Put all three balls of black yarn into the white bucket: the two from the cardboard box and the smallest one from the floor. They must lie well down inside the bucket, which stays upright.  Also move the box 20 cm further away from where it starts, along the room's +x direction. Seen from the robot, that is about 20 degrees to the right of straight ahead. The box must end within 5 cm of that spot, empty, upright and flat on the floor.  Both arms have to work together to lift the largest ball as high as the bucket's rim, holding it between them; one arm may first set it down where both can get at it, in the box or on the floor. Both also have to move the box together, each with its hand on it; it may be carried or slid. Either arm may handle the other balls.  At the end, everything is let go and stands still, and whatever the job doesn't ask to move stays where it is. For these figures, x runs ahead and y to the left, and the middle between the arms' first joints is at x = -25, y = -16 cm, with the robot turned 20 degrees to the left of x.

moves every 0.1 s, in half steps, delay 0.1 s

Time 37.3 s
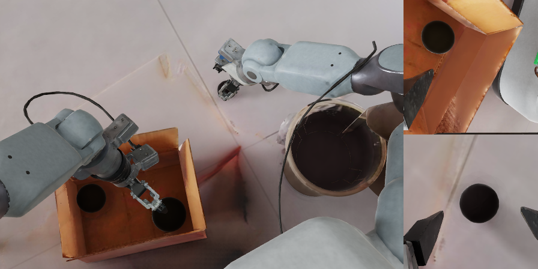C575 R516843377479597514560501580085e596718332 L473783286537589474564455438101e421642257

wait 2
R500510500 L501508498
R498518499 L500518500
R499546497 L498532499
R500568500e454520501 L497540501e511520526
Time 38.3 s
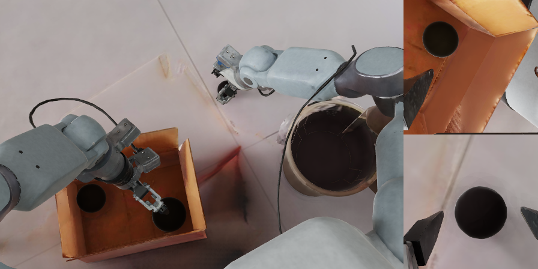C575 R514854378479597514560501580085e588721332 L474793286538589474564454438101e422648263

R505512498500500500460 L497544501
R504504500500500500460e489488508 L495562504
R504504497498500499460e487484511 L498548499e487548507
R504500502501498498460 L496548500e487550504
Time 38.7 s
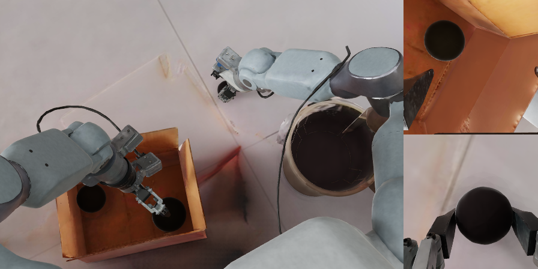C575 R514856378479597514560502580052e586721332 L473804285538589473564454439101e422657267

R502500501500500500460 L500560509
R501500498500500500460 L502546501
R507486495499500497460 L501540503
R514470489499500497460e517466515 L497548505
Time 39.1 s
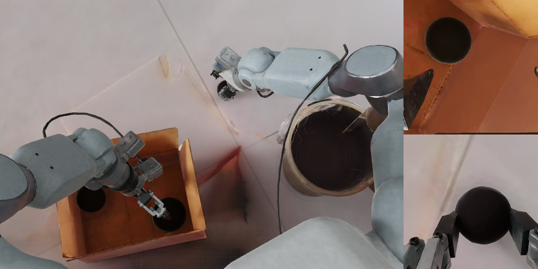C575 R515856378479597514560501580047e585719333 L473813285538589473564454439101e421666269

R520450483499500497490e531450518 L499548502e491552500
R524440479497498496490 L496540503e488546494
R517448475 L501528507
R514452478497500496490 L500520504
